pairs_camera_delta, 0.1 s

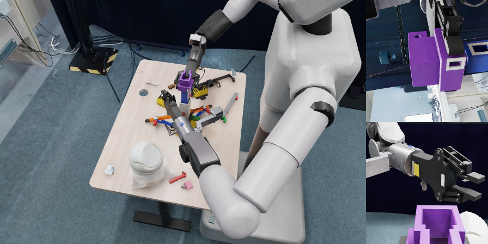R 9 -137 1123, -24 78 -58, -97 -19 14, 53. L -67 -98 1050, -42 -70 58, -5 65 76, 17. Camera 1121, 0 -60 -80

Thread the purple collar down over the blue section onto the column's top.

R: position x=+0 y=+4 z=+7 rotation rx=+0.1 ry=+0.0 rz=+0.0 grip=-11 | L: position x=+2 y=-3 z=+1 rotation rx=+1.7 ry=+0.7 rz=-2.5 grip=+1
